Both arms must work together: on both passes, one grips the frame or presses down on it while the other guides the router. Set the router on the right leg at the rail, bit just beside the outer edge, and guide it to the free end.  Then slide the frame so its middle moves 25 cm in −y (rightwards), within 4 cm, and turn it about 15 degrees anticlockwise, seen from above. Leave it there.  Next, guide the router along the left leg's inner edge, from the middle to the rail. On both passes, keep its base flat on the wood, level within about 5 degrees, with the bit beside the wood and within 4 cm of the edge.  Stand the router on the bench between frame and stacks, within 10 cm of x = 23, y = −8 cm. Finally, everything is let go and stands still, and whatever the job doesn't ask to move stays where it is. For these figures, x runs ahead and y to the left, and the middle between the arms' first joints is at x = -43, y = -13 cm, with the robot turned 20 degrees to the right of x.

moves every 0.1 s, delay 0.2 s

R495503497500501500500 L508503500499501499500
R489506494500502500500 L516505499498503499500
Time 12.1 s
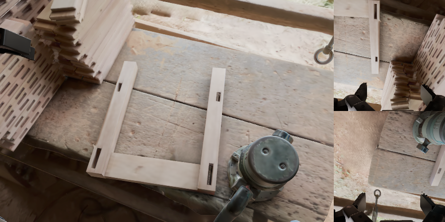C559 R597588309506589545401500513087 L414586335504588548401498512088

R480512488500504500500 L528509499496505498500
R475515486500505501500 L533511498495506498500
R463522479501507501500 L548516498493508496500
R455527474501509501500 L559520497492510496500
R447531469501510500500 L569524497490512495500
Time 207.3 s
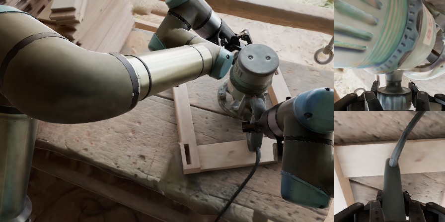C559 R547665330494593537400496494035 L548660388565575491425566502053

R489463503498502498490 L490468503498502499490
R474472503498501498490 L475478503497502498490
R462484504497501498490 L464491503497501498490
R453495503497501499490 L454504503497501499490
R453497503497502499490 L455505503497501499490
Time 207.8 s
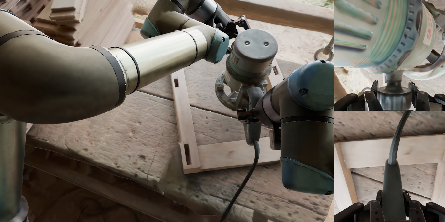C559 R539653331497594533400498496035 L541650389567573487427568501053

R452498503498502498490 L454505502497501499490
R452498504498501498490 L453505503497501499490
R454498503498501498490 L456505502497501499490
R456499503497501499490 L458505502497501499490
R463498502 L465504501498501499490
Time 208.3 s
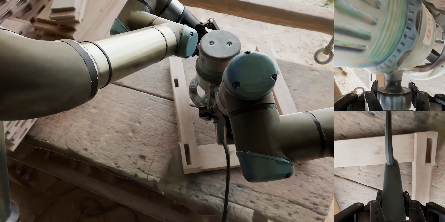C559 R517653332500596529400500499035 L520652390568571482428569499053

R469499502 L471503501498501499490
R480498501499500499490 L482502500
R486498502 L487502500
R494498501 L494501499
R497499501 L497500499
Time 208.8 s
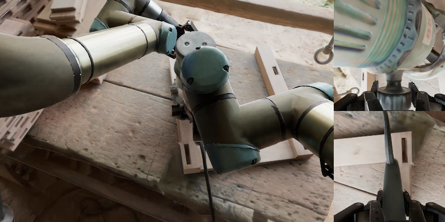C559 R505653332502597526400502499035 L508653391569570480429570498053

R499498501
R499498501
R499498501
R499498501
R499498501
R499498501
R499500501 L500503499499501500490
R498502501 L500505499
R498505501500501500490 L500510499498501499490
R498508501499501499490 L501513499
R498507500 L501513498498501499490
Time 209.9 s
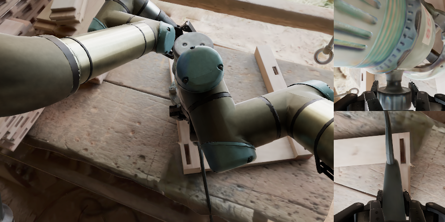C559 R504654332502597526400502499035 L508654391569569479429570498053

R498505501 L500509499
R498501501 L500505498
L500503499
R499498501 L501502499
R499498501 L501502499
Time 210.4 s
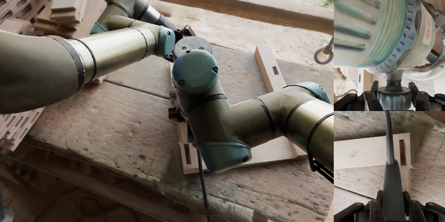C559 R504656332503597524400503500034 L508658391569568478430571498053

R499498501 L501502499
hold
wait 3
L500500499499500499524
L500500499499500499524
L500500499499500499524
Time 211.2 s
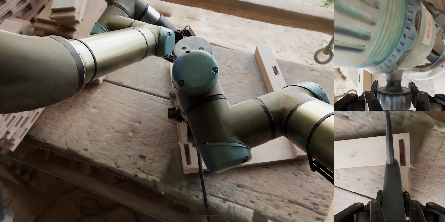C559 R503656332503597525400503500034 L508658390569568477430571498053

L500501500500500501517
L499502500
L499502500
hold
hold
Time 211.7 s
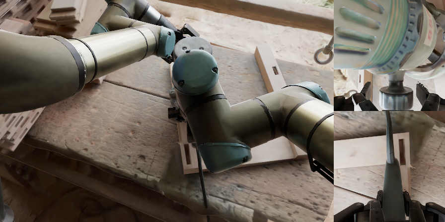C559 R503656332503597525400503500034 L508658390570568477430571498076

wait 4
L498500506500500502500
L497499511500499504500
L494497527501499510508
L491497538501498514508
L484508540502497524512
L478521533502496530500
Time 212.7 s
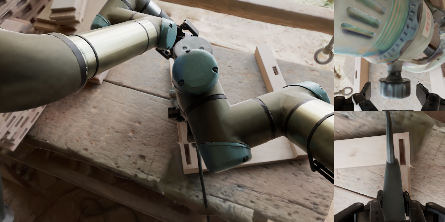C559 R503656332503597525400503500034 L506657399562575478422563497084

L474532520503496535500
L473536511502496535500
L477534504502497530500
L481529504502497526500
L488519503501499517500
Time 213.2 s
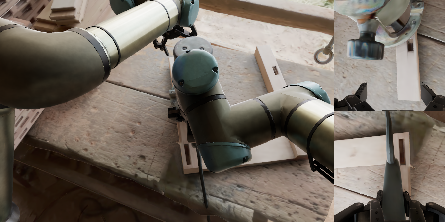C559 R503656332503597525400503500034 L494670408518597484402517492088

L493513502501499511500
L498506501500500504500
L500503500
hold
hold
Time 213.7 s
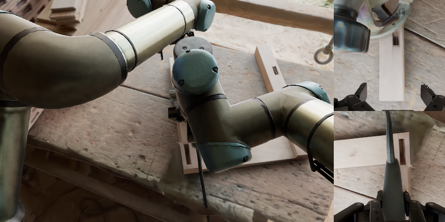C559 R503656332503597525400503500034 L490675409501599485400500491088

hold
L501504500
L501506499
L501515498500500500487
L501521496500500500487
L501526496500500500478
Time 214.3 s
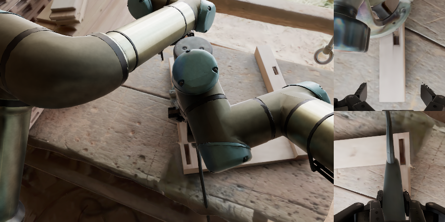C559 R503656332503597525400503500034 L490677408501599485400500491087

L501525495500499500490
L500519497500499500488
L500513497
L500506499
L500503499
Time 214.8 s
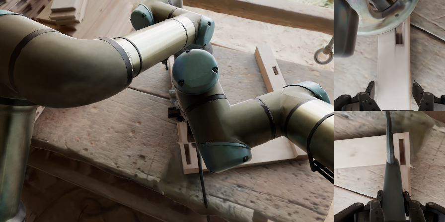C559 R503656332503597525400503500034 L491687407501599485400500490063

hold
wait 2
L501500500500500500492
L501500500500500500492
L500500500500500500493
hold
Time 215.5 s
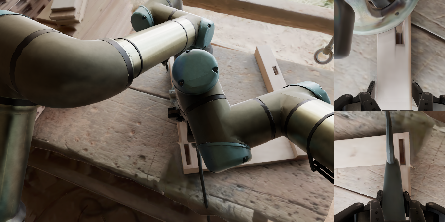C559 R503656332503597525400503500034 L491687407501599485400500490055

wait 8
L500500500500500500491
L500500500500500500491
L500500500500500500460
L500500500500500500460
L500500500500500500460
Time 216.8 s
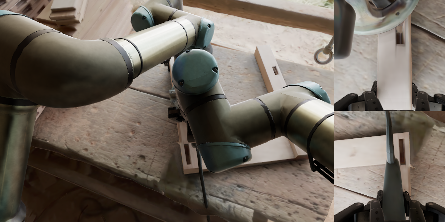C559 R503656332503597525400503500034 L491687407502599485400500490052

L500500500500500500460
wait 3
R500500499
hold
R500500498
R500501497
R500501497
R500501497
R500500496
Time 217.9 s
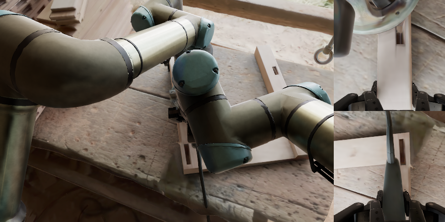C559 R504656332503597525400503500034 L491687407502599485400500490052

R500500496
R500500496
R499500496
R499500496
R499500496
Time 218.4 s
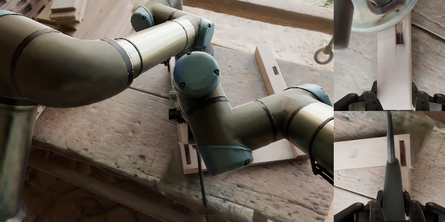C559 R504656331503597525400503500034 L491687407502599485400500490052

R500501496
R500501496
R499501496
R499500496
R499500496
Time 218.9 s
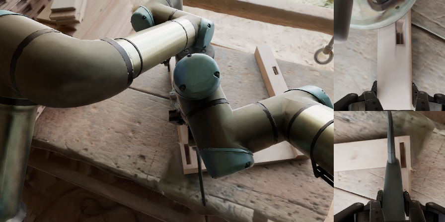C559 R504656330503597525400503500034 L491687407502599485400500490052

R500500496
R500501496
R500501496
R499501496
R499500496
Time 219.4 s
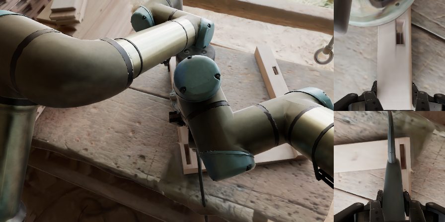C559 R504656329503597525400503500035 L491687407502599485400500490052

R499500496
R499500496
R499501496
R500501495
R500501496
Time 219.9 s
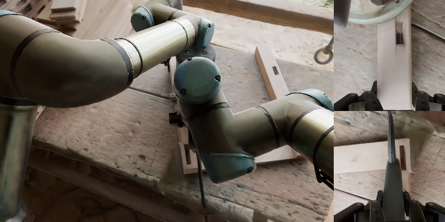C559 R504656328503597525400503500034 L491687407502599485400500490052

R500500496
R499500496
R499501496
R499501496
R500501496
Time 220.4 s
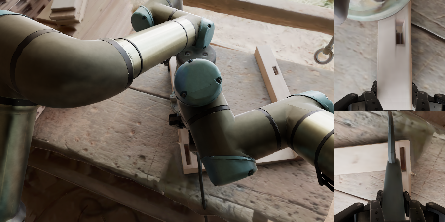C559 R504656327503597525400503500035 L491687407502599485400500490052

R500500496
R500501496
R499501496
R499501495
R499500496
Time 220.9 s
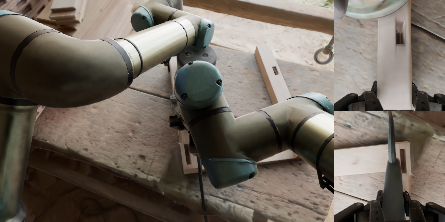C559 R504656326503597525400503500035 L491687407502599485400500490052

R500500496
R500501496
R500501496
R499501496
R499500496
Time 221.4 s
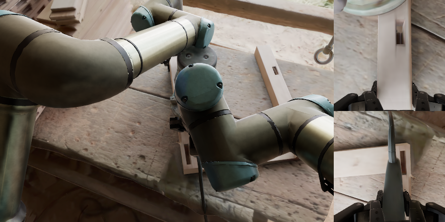C559 R504656325503597525400503500035 L491687407502599485400500490052

R499500496
R500501496
R500501496
R499501495
R499500496500501500490
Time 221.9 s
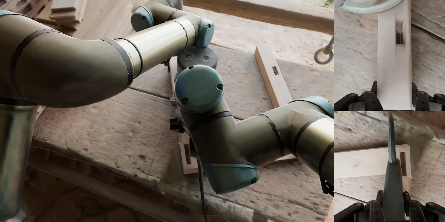C559 R505656324503597525400503500035 L491687407502599485400500490052

R499501496
R500501496
R500500496
R500500496
R500500496
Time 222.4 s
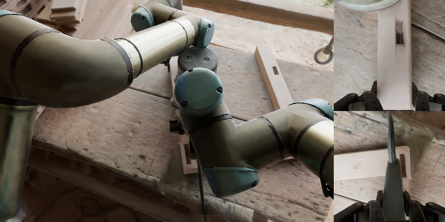C559 R505656323503597525400503501035 L491687407502599485400500490052

R500501496
R499501496
R499501496
R499500496
R500500496
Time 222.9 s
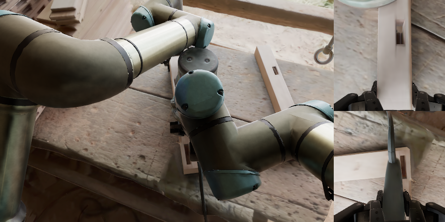C559 R505656322503597525400503501035 L491687407502599485400500490052

R500501496
R500501496
R499501496
R499500496
R499501496
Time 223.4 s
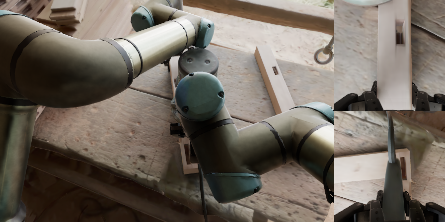C559 R505656321503597525400503501035 L491687407502599485400500490052

R500501496
R500501496
R500500496
R499500496
R499501496
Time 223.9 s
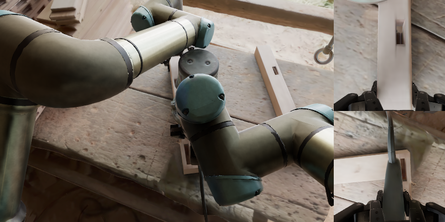C559 R505656320503597525400503501035 L491687407502599485400500490052

R499501496
R500501496
R499500496
R500501495
R499501495
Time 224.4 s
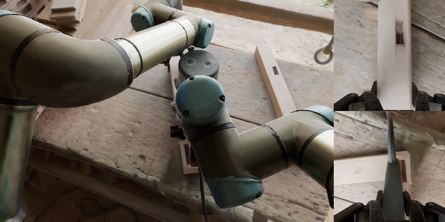C559 R505656319503597525400503501035 L491687407502599485400500490052

R500501496
R500500500
R500500500
R499502505
R499502505
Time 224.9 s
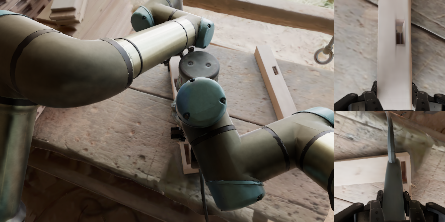C559 R505656318503597525400503501034 L491687407501599485400500490052

R500500503
R500501503
R499499503
R500499501 L501500498
R500499499 L501499498
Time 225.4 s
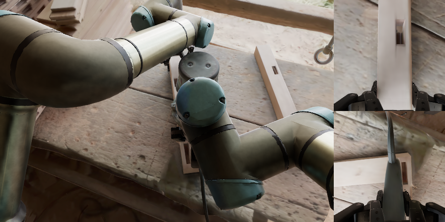C559 R505656319503597525400503501034 L490687407501599485400500490052

L501500498
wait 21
R500499499499500500490
R500498499
R499497499498500500490
R499498499
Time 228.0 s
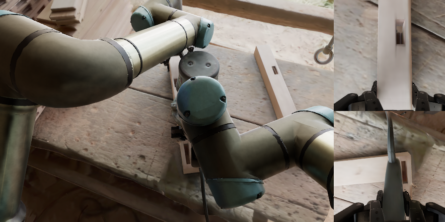C559 R505656319503597525400503501034 L490687407502599485400500490052

R499499498
R499501497
R499500497
R499500497
R500500496
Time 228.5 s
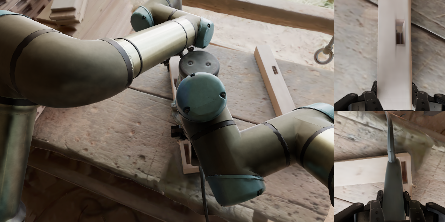C559 R505655318503597524400503501034 L490687407501599485400500490052

R500501496
R499501496500500499490
R499501497
R499501497
R500501497
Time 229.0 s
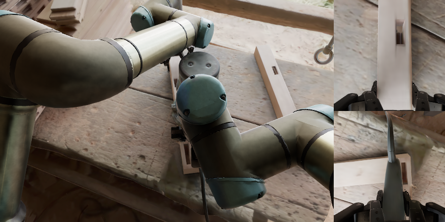C559 R505655317504597524400504502034 L490687407501599485400500490052

R500501497
R500500496
R499500496
R499501496
R499501497
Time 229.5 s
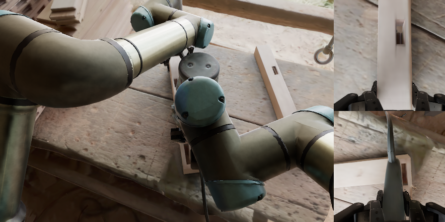C559 R505655317504597524400504502034 L490687407501599485400500490052

R500501497
R500500496
R500501496
R499501496
R499501497
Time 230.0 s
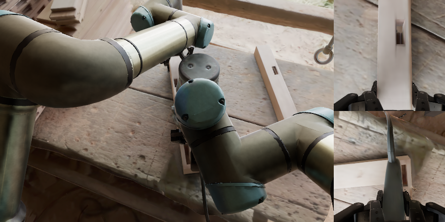C559 R505655316504597524400504502034 L490687407501599485400500490052

R499500497
R500500496499500499490
R500501496
R499501496
R499500498
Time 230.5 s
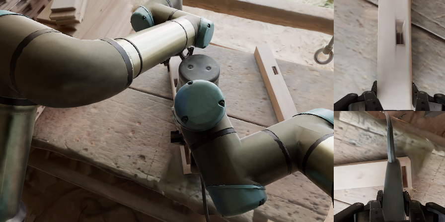C559 R505655315505597523400505502034 L490687407501599485400500490052

R499500497
R500500497
R499501496
R499501496
R499501496
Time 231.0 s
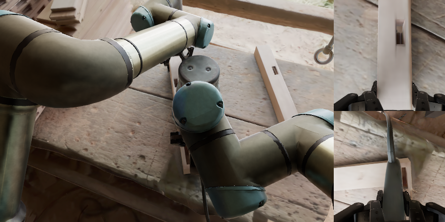C559 R505655314505597524400505502034 L490687407501599485400500490052

R500500497
R500501497
R500501497500499499490
R500501496
R499500496
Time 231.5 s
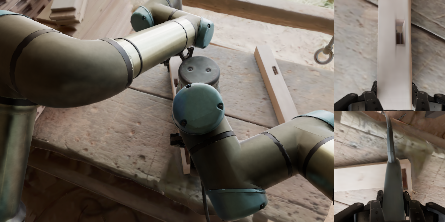C559 R505655313505597524400505502034 L490687407501599485400500490052

R499500496
R499501497
R500501497
R500501496
R500501496
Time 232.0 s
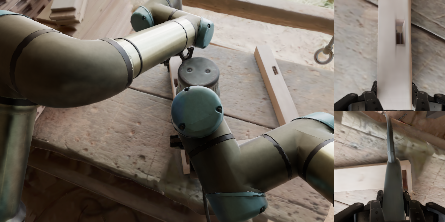C559 R505655312506597524400506501034 L490687407501599485400500490052

R499501496
R499501497
R499500496
R500500496
R500501496
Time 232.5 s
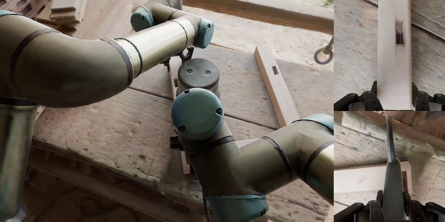C559 R505655311506597524400506501034 L490687407501599485400500490052

R500501497
R499501497
R499501497
R499501496500500499490
R500501496
R500500496
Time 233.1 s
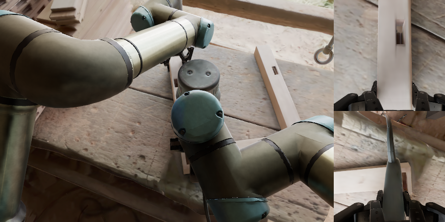C559 R505655310506597524400506501034 L490687407501599485400500490052

R500500497
R500500497
R500501497
R500501496
R500501496
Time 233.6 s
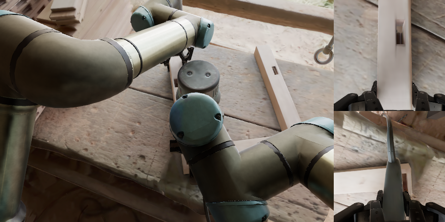C559 R505655309507597524400506501034 L490687407501599485400500490052

R499501496
R500501497
R500501497
R500501496
R500501496
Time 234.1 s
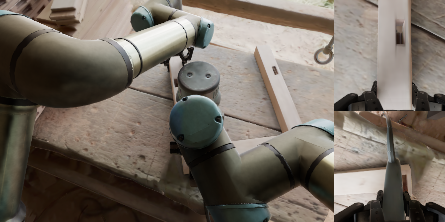C559 R505655309507597524400506501034 L490687407501599485400500490052

R499501496
R499500497
R500500497
R500501496
R500501496
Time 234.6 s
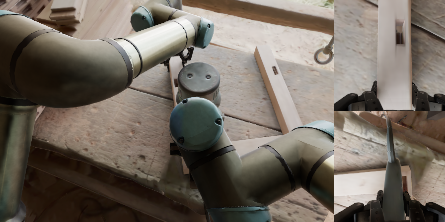C559 R505655308507597524400506501034 L490687407501599485400500490052

R500501497
R500500497
R500501497
R500501496
R499501496
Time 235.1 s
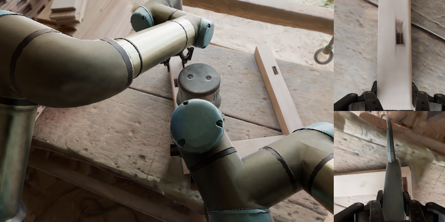C559 R506655307507597524400506501034 L490687407501599485400500490052

R499501496
R500501497
R500501497
R500500496
R500500497
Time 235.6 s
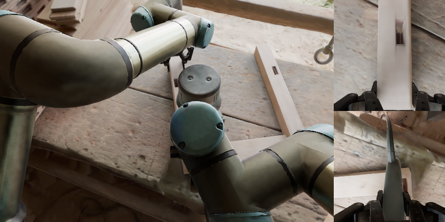C559 R506655306507597524400506501034 L490687407501599485400500490052

R500501497
R500500500
R500500500
R500501502
R500501501
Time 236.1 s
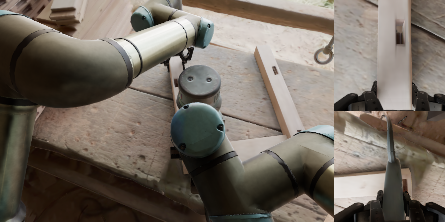C559 R506655305507597524400507501034 L490687407501599485400500490052

R500500500
R500500499
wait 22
R500500498
hold
R500500498
R500500497
R500500497
R500501496
R500501497
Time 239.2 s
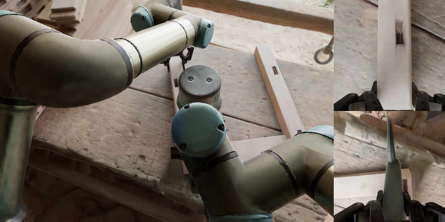C559 R506654305506597524400506501034 L490687407501599485400500490052

R500501496
R500500497
R500501496
R500501497
R500501496
